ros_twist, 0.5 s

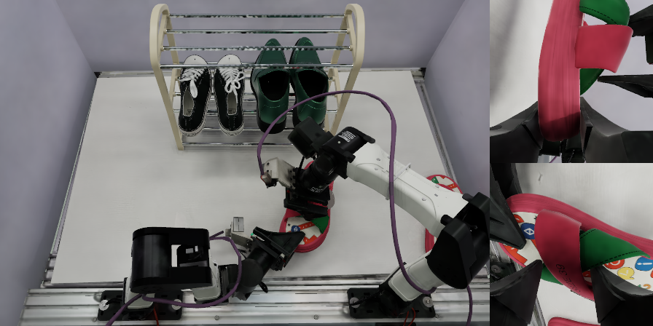R 200 -99 146, -9 35 -93, 99 -6 -12, 55. L 139 -77 98, 78 -61 -12, 10 -6 99, 31. Camera -144 44 952, 50 0 -87, -1 -100 -1

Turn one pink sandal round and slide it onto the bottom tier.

right_twist: {linear: {x: 0.079, y: -0.012, z: -0.010}, angular: {x: -0.06, y: -0.02, z: 0.44}}
right_gripper: {position: 0.015}
left_twist: {linear: {x: 0.042, y: -0.086, z: -0.020}, angular: {x: -0.03, y: -0.04, z: 0.43}}
left_gripper: {position: 0.000}
